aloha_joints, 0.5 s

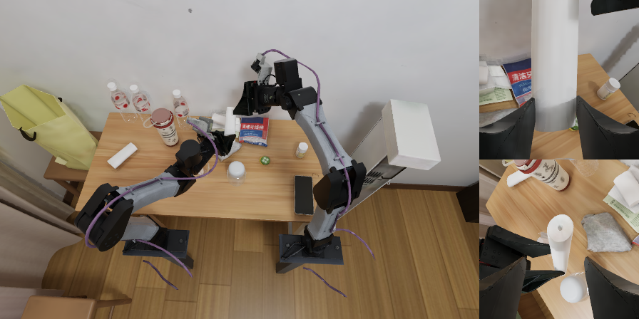R joints 22 102 107 -43 -38 12, 378 -7 304, 34 81 -49, 62 -58 -53, 59. L joints -36 75 32 42 -5 -20, 336 37 214, 86 -51 -1, -48 -81 34, 40. Camera -171 -13 977, 47 1 -88, 4 -100 1
[-0.633, 1.300, 0.555, 0.735, -0.093, -0.357, 0.45, 0.383, 1.785, 1.874, -0.755, -0.670, 0.203, 0.68]

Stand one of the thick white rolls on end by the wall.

[-0.633, 1.301, 0.555, 0.736, -0.093, -0.357, 0.00, 0.460, 1.849, 1.823, -0.615, -0.587, 0.263, 0.66]
